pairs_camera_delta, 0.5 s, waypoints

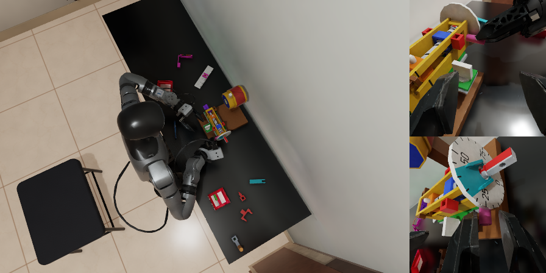R 44 19 1207, 51 -59 63, 34 81 48, 20. L -34 -51 1208, 72 68 12, -65 73 -21, 60. Camera 1257, 0 -28 -96

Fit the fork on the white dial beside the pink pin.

R: position x=-15 y=+15 z=-27 rotation rx=+0.3 ry=-0.2 rz=+0.2 grip=+12 | L: position x=+0 y=+0 z=+0 rotation rx=+0.1 ry=+0.1 rz=-0.1 grip=+1
